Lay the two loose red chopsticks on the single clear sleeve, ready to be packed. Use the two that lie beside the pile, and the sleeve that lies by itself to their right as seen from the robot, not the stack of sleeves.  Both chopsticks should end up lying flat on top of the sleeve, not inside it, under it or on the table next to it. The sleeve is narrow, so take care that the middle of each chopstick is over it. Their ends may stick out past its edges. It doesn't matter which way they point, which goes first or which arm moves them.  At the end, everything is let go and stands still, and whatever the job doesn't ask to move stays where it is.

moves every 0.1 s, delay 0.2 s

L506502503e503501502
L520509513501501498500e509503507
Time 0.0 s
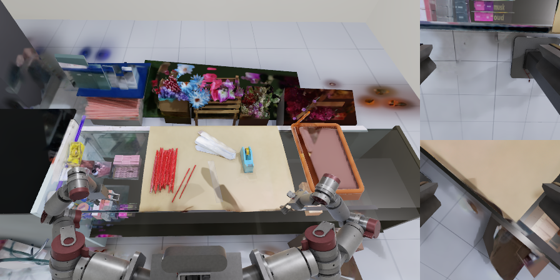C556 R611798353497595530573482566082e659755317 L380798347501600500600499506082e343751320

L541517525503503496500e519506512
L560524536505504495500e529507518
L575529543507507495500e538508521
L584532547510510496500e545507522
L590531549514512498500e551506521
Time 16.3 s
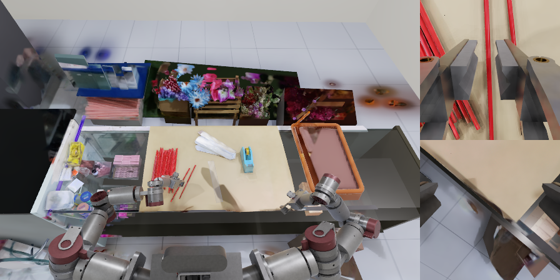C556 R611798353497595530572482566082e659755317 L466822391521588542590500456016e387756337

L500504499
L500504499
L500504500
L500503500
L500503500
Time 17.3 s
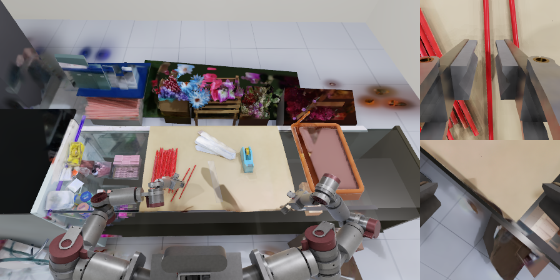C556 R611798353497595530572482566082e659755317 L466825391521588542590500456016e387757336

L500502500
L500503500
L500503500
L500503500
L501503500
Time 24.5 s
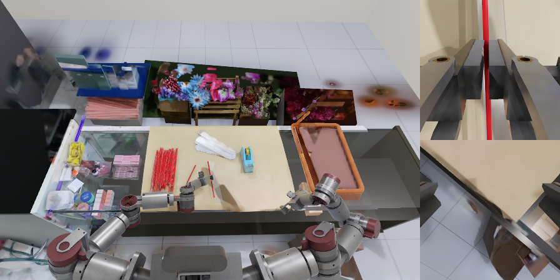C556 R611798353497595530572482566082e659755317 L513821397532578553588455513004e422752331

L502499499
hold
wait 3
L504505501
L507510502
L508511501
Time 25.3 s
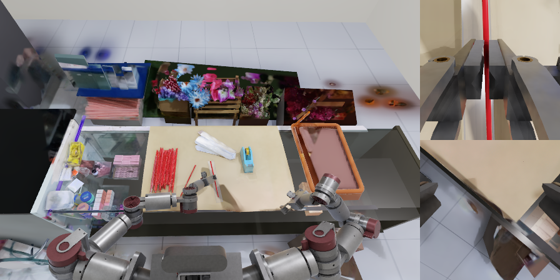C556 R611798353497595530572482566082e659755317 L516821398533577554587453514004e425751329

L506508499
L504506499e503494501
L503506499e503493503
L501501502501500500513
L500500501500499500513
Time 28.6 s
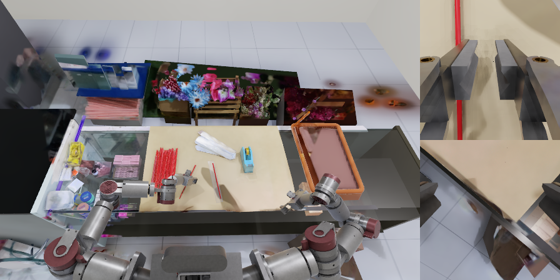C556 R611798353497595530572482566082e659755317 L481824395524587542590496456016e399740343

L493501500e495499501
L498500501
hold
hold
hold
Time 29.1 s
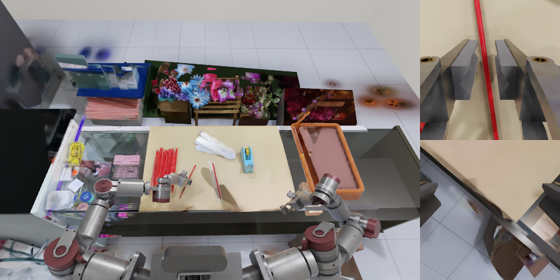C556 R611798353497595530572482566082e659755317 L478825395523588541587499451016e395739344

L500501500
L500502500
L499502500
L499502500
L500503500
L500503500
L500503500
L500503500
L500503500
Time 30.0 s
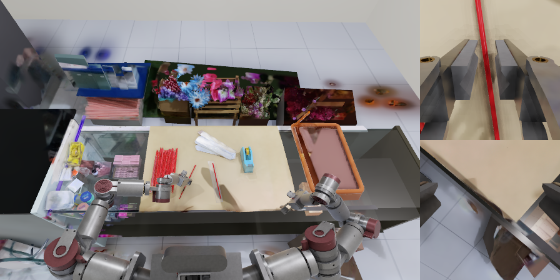C556 R611798353497595530572482566082e659755317 L477826395523588541587500451016e395740344

L500502500
L500502500
L500503500
L500503499
L500503500
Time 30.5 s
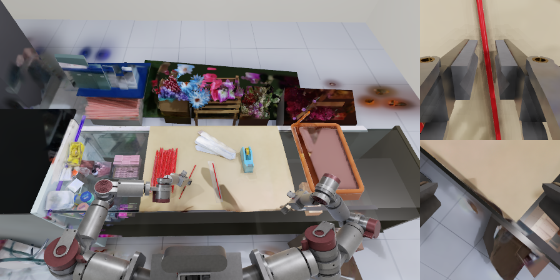C556 R611798353497595530572482566082e659755317 L477827396523588541587500451016e395740343

L500502500
L500502500
L500502500
L500502500
L500502500
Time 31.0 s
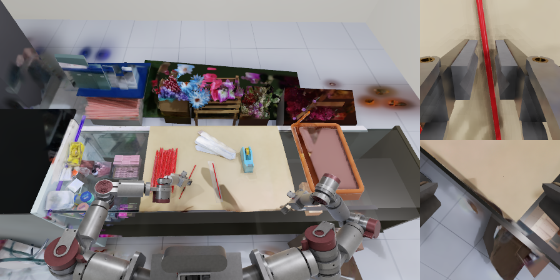C556 R611798353497595530572482566082e659755317 L477828396523588541587500451016e395741343

L500502500
L500502499
L500500500
hold
hold
L500500499
L500499499
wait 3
L499501499500500500490
L500501499500500500490
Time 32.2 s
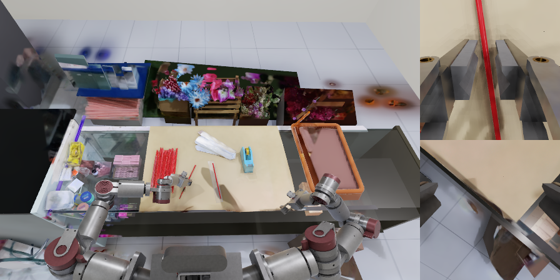C556 R611798353497595530572482566082e659755317 L477828395523588541587500451016e395741343

L500501500500500500495
hold
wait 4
L500496500
L500493500
L500488500
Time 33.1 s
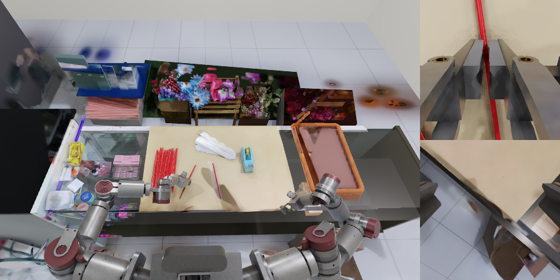C556 R611798353497595530572482566082e659755317 L477828395523588541587500451005e395740343

L500484500
L500482501
L500482501
L500488501
L501496501
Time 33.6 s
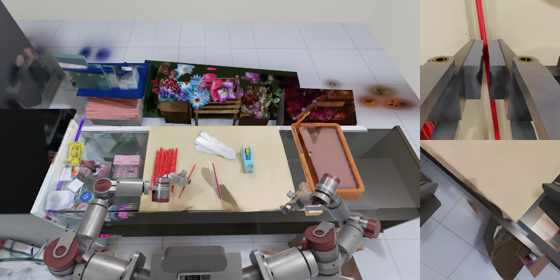C556 R611798353497595530572482566082e659755317 L477821394523588541587500451005e394738344

hold
hold
L503500501500499499500e502501500
L511501503500495497500e509503499
L522502505500490494500e519505497
L532503504499487492500e528507494
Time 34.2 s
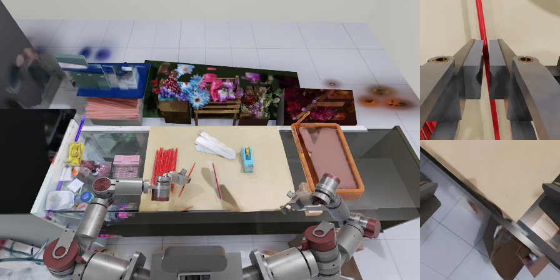C556 R611798353497595530572482566082e659755317 L478820396523588542589498455005e397737344

L539503503499485490500e534509491
L545503500499483488500e538510488
L547502498499483488500e539509485
L545501495499484488500e538508483
L542500493499486488500e534507483
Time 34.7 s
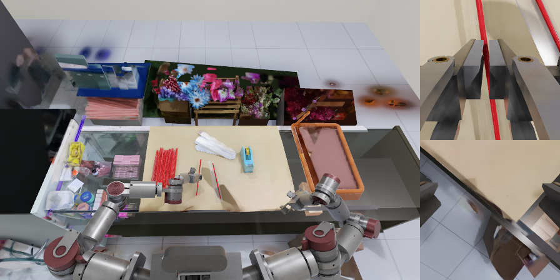C556 R611798353497595530572482566082e659755317 L498821399526583549596479484005e411741340

L536499493499488490500e529506484
L527498493499491492500e523504486
L517499494500495495500e514503491
L507500497e506501496
L502500499
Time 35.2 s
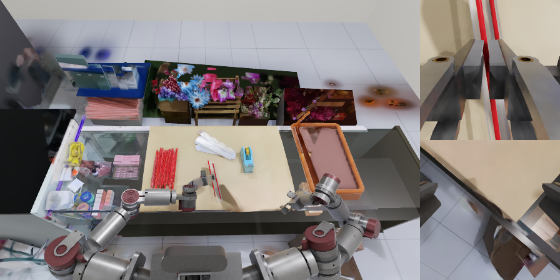C556 R611798353497595530572482566082e659755317 L513820397530579553593462505005e424743334

hold
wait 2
L503506500
L505510500499501501500
L505512499
L504507499
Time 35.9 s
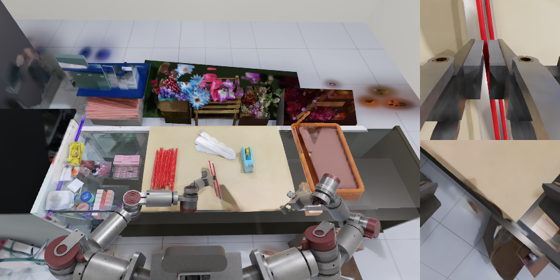C556 R611798353497595530572482566082e659755317 L514822398529579553593463504005e426744333

L503506499
L502505500
L501504499500500500512e502495501
L501501499500500500512e501494502
L500498502501500500509
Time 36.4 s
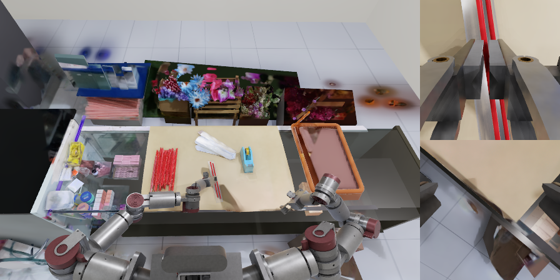C556 R611798353497595530572482566082e659755317 L516826396529580552593463504008e429745331

hold
hold
hold
hold
L498494500
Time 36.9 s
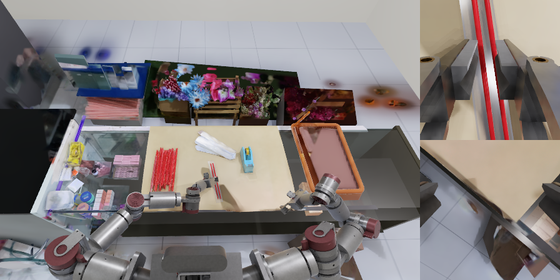C556 R611798353497595530572482566082e659755317 L516826397530580553593463504016e428743332

L495488499
L492480500
L490475500
L493483501
L497494502e497493504
Le500495502
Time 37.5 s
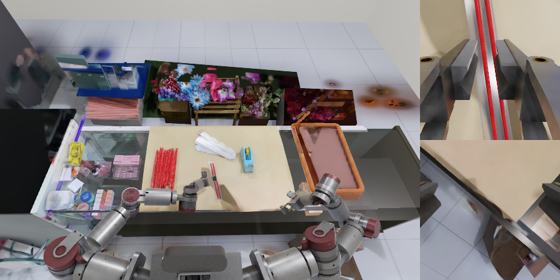C556 R611798353497595530572482566082e659755317 L513817396529580553593463504016e425740335

hold
hold
hold
hold
L490489496500500500540
L480478492500500500540
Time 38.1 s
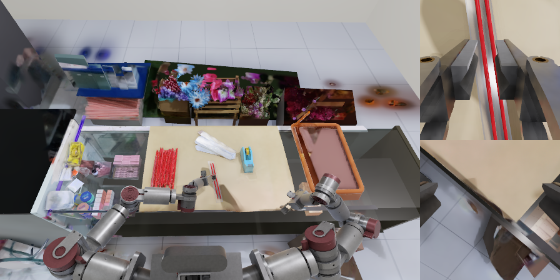C556 R611798353497595530572482566082e659755317 L512817396529580553593463504016e422738337

L471468492500500500540
L467464490500500500536
L468466492501499500524
L472471493501499500511
L485484497
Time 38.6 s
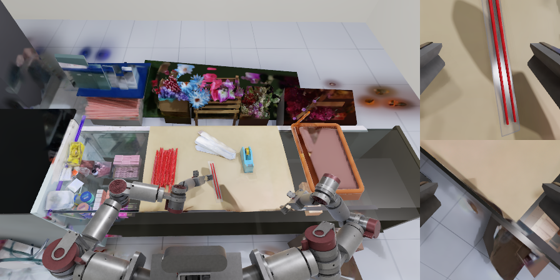C556 R611798353497595530572482566082e659755317 L499803389529580552593463504081e411734342

L495495501
hold
hold
hold
hold
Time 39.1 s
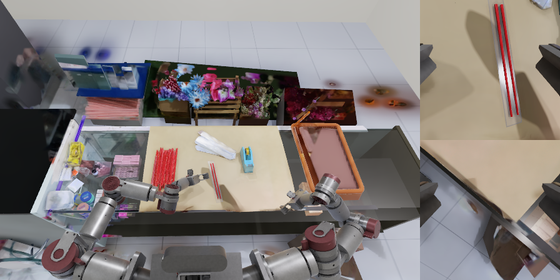C556 R611798353497595530572482566082e659755317 L496799389529579553593463504082e406732344

hold
hold
hold
hold
hold
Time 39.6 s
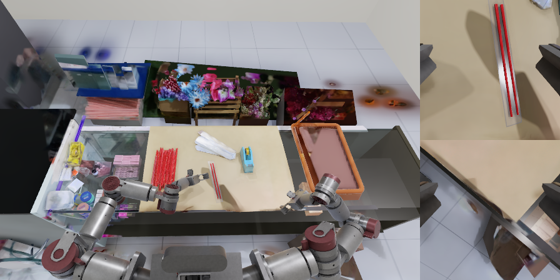C556 R611798353497595530572482566082e659755317 L496799388529579553593463504082e406732344

hold
hold
hold
hold
hold
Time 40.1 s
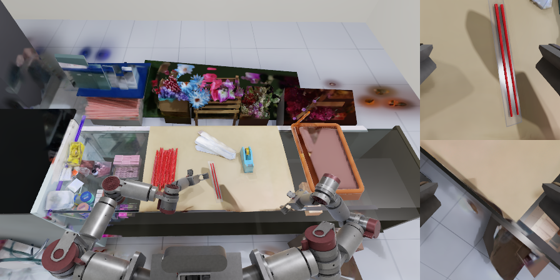C556 R611798353497595530572482566082e659755317 L496799388529579553593463504082e406732344

done
